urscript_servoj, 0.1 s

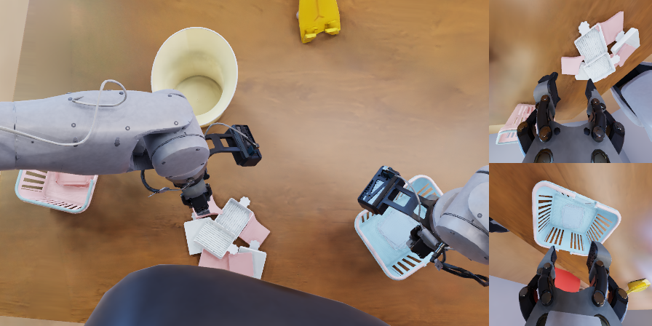R joints 6 -34 -25 -109 -18 -12 66, 344 -244 126, 0 0 -100, 94 -34 0, 61. L joints 20 -51 7 -98 8 8 -65, 289 126 70, -19 -13 -97, -73 -64 23, 49. Camera 195 12 1055, 17 6 -98, 30 -95 0
servoj([0.1015, -0.5953, -0.4360, -1.8978, -0.3142, -0.2008, 1.1475]) # right
rq_move(127) # right
servoj([0.3470, -0.8962, 0.1246, -1.7052, 0.1420, 0.1468, -1.1406]) # left
rq_move(151) # left

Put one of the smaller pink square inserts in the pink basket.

rq_move(126) # right
servoj([0.3479, -0.8750, 0.1256, -1.6928, 0.1425, 0.0628, -1.1315]) # left
